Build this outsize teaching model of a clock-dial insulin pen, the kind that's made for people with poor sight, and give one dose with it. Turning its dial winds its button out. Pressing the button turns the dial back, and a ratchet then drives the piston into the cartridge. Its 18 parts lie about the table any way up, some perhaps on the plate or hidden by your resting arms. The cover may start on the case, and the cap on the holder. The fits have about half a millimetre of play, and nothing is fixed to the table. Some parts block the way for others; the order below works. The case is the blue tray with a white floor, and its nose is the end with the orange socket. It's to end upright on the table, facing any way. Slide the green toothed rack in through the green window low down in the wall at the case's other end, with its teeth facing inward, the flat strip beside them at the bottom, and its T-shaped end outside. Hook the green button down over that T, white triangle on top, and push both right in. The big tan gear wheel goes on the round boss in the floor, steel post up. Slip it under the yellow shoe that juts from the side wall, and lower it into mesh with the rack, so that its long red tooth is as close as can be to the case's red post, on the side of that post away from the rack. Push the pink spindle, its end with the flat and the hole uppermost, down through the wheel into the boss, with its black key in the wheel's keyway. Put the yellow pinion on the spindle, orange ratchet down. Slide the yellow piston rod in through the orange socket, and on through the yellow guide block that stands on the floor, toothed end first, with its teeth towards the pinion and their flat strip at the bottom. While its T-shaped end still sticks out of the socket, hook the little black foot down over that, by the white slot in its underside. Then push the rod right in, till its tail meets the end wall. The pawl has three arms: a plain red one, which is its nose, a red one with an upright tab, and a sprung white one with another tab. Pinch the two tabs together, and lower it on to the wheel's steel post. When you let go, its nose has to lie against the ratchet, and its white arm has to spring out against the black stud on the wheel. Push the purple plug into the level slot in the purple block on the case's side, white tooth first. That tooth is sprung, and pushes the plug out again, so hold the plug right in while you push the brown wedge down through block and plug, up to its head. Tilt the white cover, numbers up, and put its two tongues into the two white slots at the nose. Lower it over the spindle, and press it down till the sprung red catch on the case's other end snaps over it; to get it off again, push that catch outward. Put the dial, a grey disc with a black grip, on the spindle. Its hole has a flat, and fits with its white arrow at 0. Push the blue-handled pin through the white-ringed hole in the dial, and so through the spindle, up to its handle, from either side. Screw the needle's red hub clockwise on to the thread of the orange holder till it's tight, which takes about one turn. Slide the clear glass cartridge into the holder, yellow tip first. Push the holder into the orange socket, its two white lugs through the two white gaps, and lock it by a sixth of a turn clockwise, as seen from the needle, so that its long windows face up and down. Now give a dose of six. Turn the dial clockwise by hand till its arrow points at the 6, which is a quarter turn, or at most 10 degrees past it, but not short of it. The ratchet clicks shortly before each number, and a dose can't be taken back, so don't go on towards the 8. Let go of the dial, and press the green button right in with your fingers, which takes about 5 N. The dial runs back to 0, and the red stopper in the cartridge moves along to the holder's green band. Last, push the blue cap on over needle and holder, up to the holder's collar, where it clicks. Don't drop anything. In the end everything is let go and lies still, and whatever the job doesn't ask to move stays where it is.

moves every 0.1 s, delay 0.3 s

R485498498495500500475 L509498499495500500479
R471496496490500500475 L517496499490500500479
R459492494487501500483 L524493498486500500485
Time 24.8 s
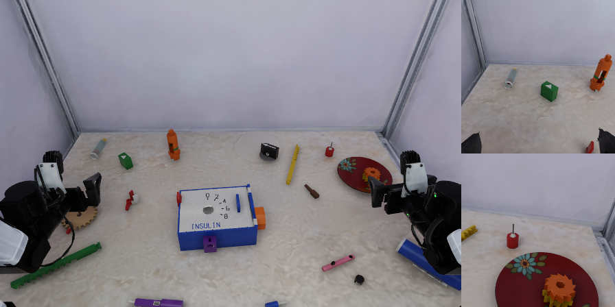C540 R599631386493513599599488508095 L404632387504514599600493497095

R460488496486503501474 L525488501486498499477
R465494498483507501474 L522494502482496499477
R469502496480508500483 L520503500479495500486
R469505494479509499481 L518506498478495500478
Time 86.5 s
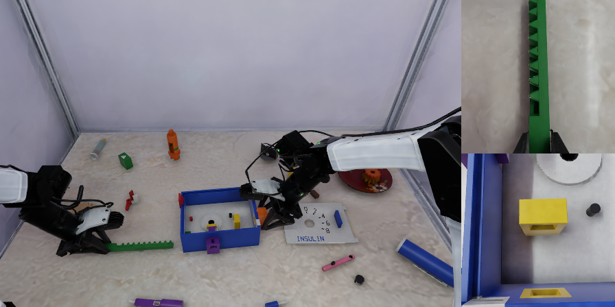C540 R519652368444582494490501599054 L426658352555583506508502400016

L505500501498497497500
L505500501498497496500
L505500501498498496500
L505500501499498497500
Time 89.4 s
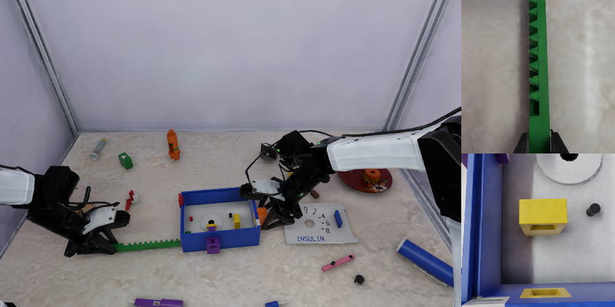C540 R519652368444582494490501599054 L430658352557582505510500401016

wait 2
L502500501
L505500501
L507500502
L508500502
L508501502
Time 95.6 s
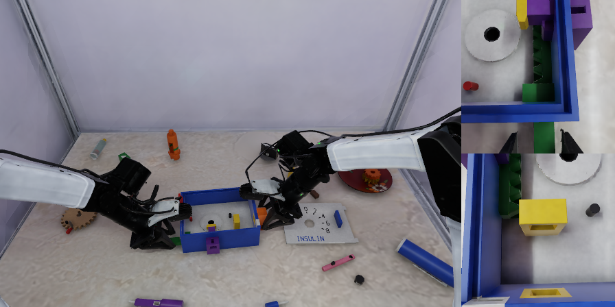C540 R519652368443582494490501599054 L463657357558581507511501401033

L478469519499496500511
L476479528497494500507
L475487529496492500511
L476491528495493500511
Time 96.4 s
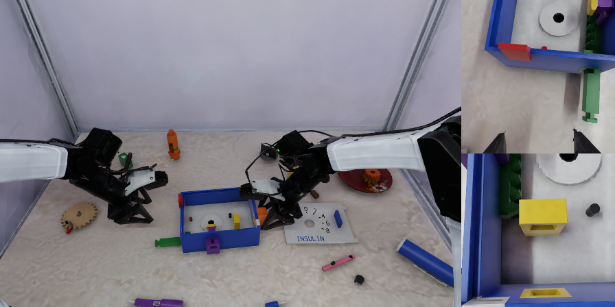C540 R519652368443582494490501599054 L449645371554582516524503403053

L477493532497492499500
L477494533497492499500
L477495533497492499500
L477496533497491499500
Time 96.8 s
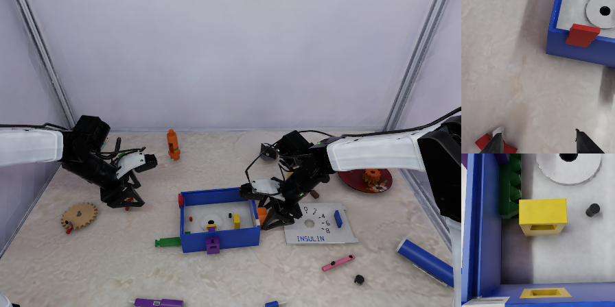C540 R519652368443582494490501599054 L440643383552583521534503406058

L476497533497491499500
L476497533497490499500
L475499534496489499500
L475500534496488500500
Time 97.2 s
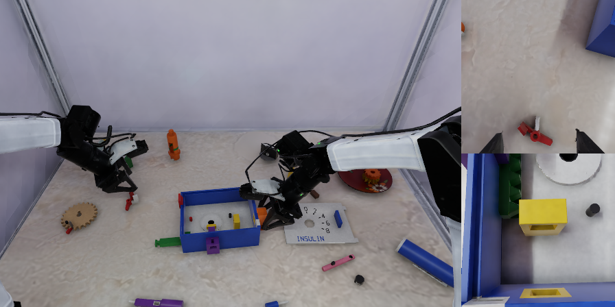C540 R519652368443582494490501599054 L433643395549583526543503410058

L475501534496488500500
L474504534496487500500
L472506534496487500500
L473507532495487500500
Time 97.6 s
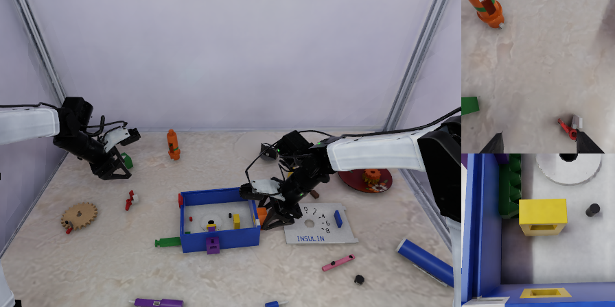C540 R519652368443582494490501599054 L425643407547583531551503414058

L480505522495490500500
L484503517496491500500
L487502513496492500500
L487501514497493500500
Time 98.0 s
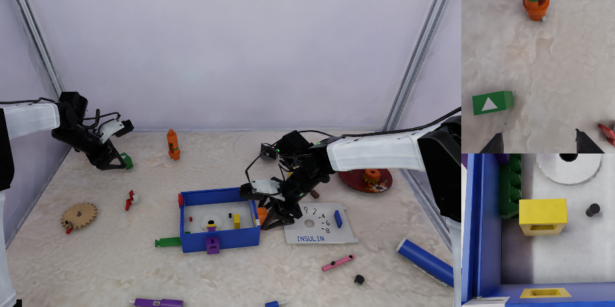C540 R519652368443582494490501599054 L417645419543583535560503420058

L487502514497493500500
L488503510496493500500
L490503507496494500500
L491501506497494500500
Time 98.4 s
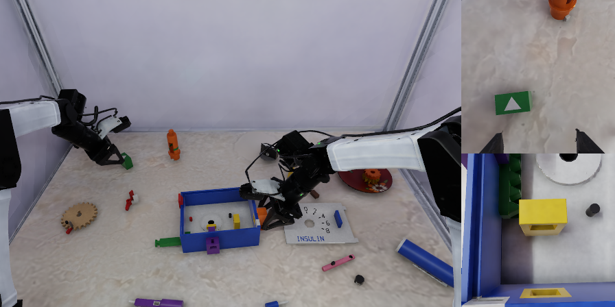C540 R519652368443582494490501599054 L414647424541583537564503423058

L492501506497495500500
L491500506497495500500
L491500507497495500500
L493500504497495500500
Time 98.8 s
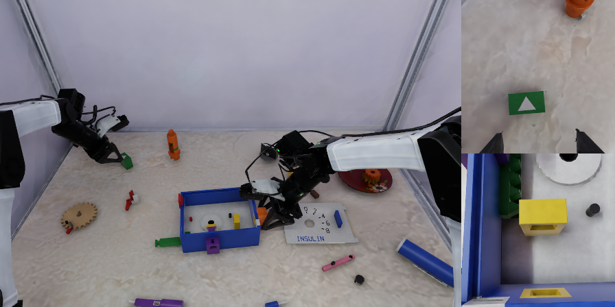C540 R519652368443582494490501599054 L412648427540584538566502425058

L495500501497496500500
L496500499497496499500
L497499499497497499500
L497499499497497499500
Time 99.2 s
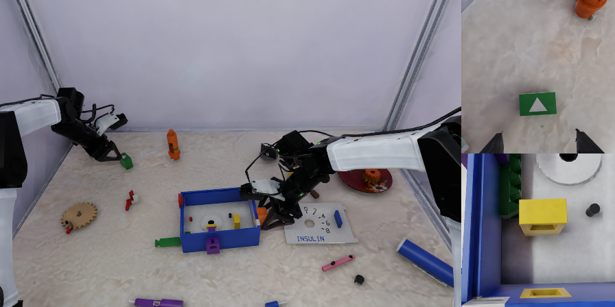C540 R519652368443582494490501599054 L410648429539584538568503426058

L497499499497497500500
L498499499498498500500
hold
hold
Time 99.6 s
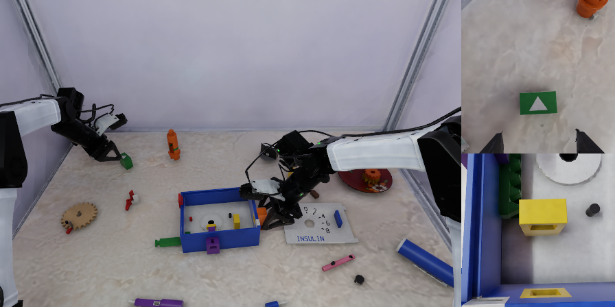C540 R519652368443582494490501599054 L410648429539584538568502427058

hold
hold
hold
hold
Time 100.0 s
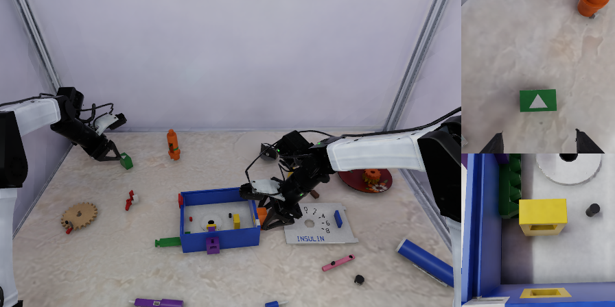C540 R519652368443582494490501599054 L410648429538585537569500428058

L504509506
L508517509500499500500
L510522512
L511519511
L512513512503500500500
L513506513505501500500
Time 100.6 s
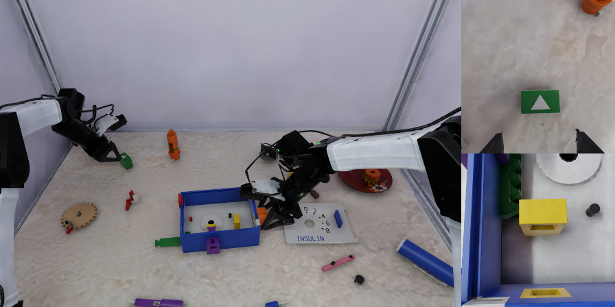C540 R519652368443582494490501599054 L409651429537585536570499429058

L513503513505501500500
L512504511504501500500
L511505510503501500500
L511505510503501500500
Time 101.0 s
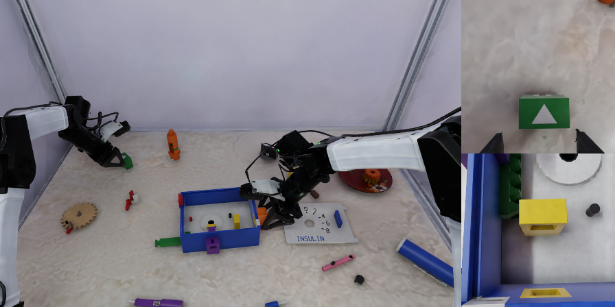C540 R519652368443582494490501599054 L410657431537586536572498430058

L512504510504502500500
L512503509504502500500
L511501507504502500500
L510499506503502500500
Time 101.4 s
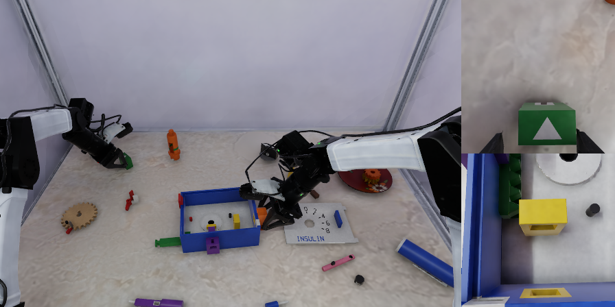C540 R519652368443582494490501599054 L411659432537586536572498431058

L508498505503501500500
L508498505
L508498504503501500500
L508499504
